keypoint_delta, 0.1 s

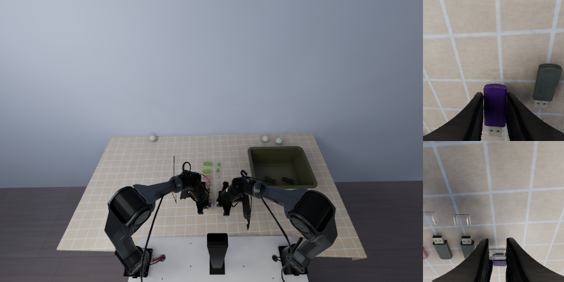R 31 815 281, -37 93 1, -2 0 -100, 17. L -34 831 280, 23 96 -13, 5 12 99, 18. Camera 866, -1 78 62, 100 1 0

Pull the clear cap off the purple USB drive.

R516492501499500482499500516 L487499502502497485504502521
